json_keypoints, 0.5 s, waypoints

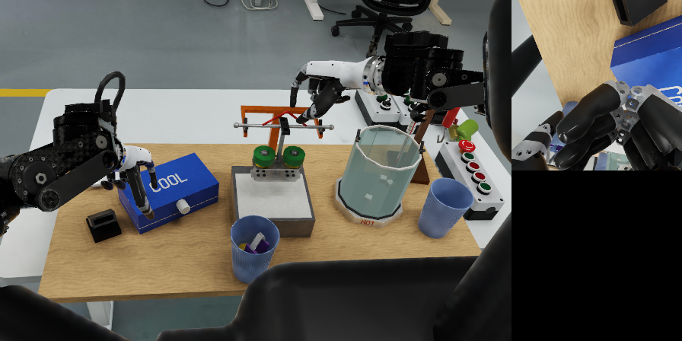R 492 6 270, -5 74 -67, 99 11 6, 31, tips -47 125 179, -51 178 196, -54 128 145, -73 134 134, -93 140 125. L 430 248 127, -18 -50 -85, 98 -4 -19, 74, tips 33 92 189, 34 196 197, 41 122 149, 63 127 142, 84 130 134. Camera -116 200 742, 70 -16 -70, -12 -99 10
{"right": {"points": [497.6, -82.6, 351.0, 466.9, 3.3, 269.0, 517.1, 9.1, 271.9], "thumb": [-46.8, 124.6, 179.2], "index": [-51.4, 178.4, 196.4], "middle": [-53.8, 128.1, 145.0], "ring": [-73.1, 133.6, 134.2], "little": [-92.6, 139.5, 124.5]}, "left": {"points": [451.9, 308.1, 229.2, 476.3, 246.6, 118.5, 383.7, 250.4, 136.2], "thumb": [32.9, 91.9, 188.5], "index": [33.8, 196.1, 197.3], "middle": [41.4, 122.0, 148.8], "ring": [62.8, 126.8, 141.7], "little": [83.8, 130.4, 134.5]}}

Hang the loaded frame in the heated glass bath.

{"right": {"points": [496.4, -65.1, 332.6, 468.0, 21.3, 251.1, 513.5, 26.5, 253.6], "thumb": [-46.9, 124.0, 179.4], "index": [-51.3, 179.2, 196.4]}, "left": {"points": [452.0, 308.1, 229.0, 478.6, 246.4, 117.9, 381.4, 250.4, 136.5], "thumb": [33.0, 92.3, 188.6], "index": [34.0, 195.4, 197.6], "middle": [41.3, 122.0, 148.6]}}
